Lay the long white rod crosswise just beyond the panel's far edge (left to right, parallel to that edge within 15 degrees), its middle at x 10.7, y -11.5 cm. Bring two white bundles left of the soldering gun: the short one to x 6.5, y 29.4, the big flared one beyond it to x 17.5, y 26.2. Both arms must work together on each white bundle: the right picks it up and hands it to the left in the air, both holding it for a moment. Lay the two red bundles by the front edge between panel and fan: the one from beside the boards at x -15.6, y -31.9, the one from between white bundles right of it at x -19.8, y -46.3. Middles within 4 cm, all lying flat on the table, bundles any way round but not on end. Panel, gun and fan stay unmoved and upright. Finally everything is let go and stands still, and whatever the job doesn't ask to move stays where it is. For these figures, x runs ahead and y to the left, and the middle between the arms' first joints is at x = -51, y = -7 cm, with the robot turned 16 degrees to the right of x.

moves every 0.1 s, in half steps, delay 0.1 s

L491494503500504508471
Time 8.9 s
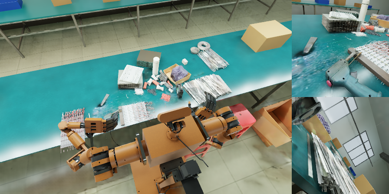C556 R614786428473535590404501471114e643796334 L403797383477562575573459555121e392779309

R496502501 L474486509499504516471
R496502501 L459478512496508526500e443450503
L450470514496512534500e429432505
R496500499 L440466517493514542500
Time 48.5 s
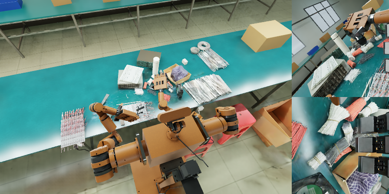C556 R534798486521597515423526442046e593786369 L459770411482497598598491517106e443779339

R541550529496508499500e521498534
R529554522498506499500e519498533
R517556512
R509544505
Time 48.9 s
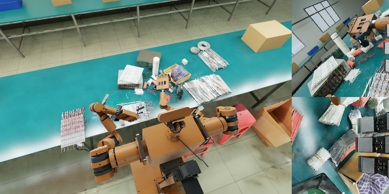C556 R542809492521597511420524445046e596785374 L459770411482497598598491517106e443779339

R504532501
R502516501
hold
hold
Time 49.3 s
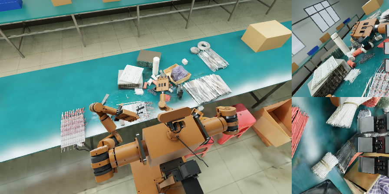C556 R542814492522597512420524445045e597785375 L459770411482497598598491517106e443779339

hold
R500504500
R500504500
R500504500
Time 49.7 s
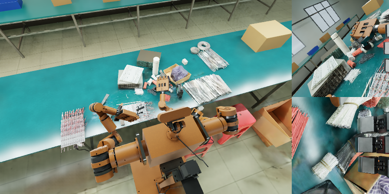C556 R542814492522597512420524445045e596785375 L459770411482497598598491517106e443779339

R500504500
R500500500
hold
hold
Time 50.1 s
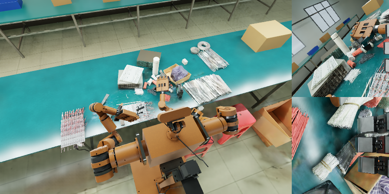C556 R542815492522597512420525445045e596785375 L459770411482497598598491517106e443779339

hold
R500502500
R500504500
R498504499
R500504500
R500504500
R500506500
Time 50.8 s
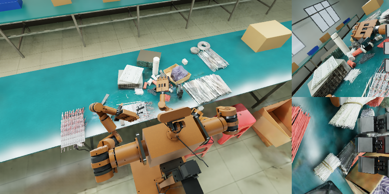C556 R543816492522597511420525445045e596785375 L459770411482497598598491517106e443779339

R500506500e509500513
R500504500e510500514
hold
R502504501
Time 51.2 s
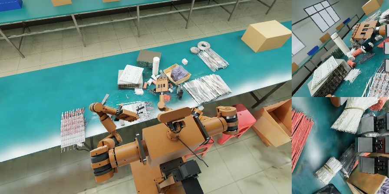C556 R541817491522597511420524445045e597785377 L459770411482497598598491517106e443779339

R502506501
R500504500
R500500500
hold
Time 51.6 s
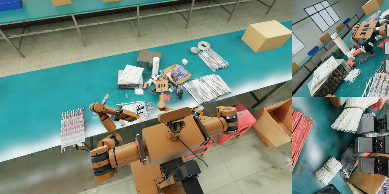C556 R541817492521597512420524445045e597785377 L459770411482497598598491517106e443779339

hold
hold
R500500500500500500486
R498500499500500500486
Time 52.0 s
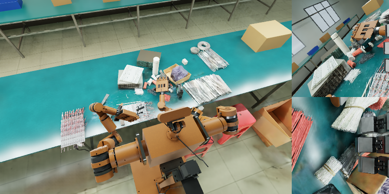C556 R541817492522597512420524445038e597785377 L459770411482497598598491517106e443779339

R500500500500500500496
R500498500500500500493
hold
hold
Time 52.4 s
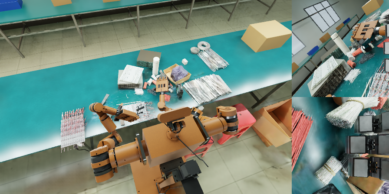C556 R541817492522597511420524445024e597785377 L459770411482497598598491517106e443779339

hold
R500498500e509500511
R500478500e513502512
R500462500
R500446500
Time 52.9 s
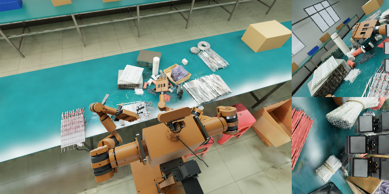C556 R541815491522597511420525445024e598785378 L459770411482497598598491517106e443779339

R500436500
R498442499
R498454499
R496476499
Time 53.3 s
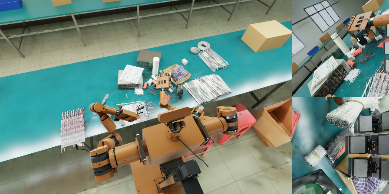C556 R542802492522597512420525446024e599785378 L459770411482497598598491517106e443779339

R496494499e507498511
Re510500509
hold
hold
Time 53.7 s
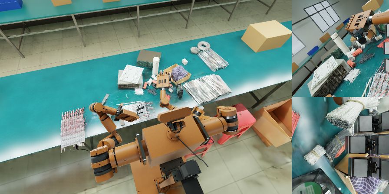C556 R541801492521597511420524445024e600785379 L459770411482497598598491517106e443779339

hold
hold
hold
hold
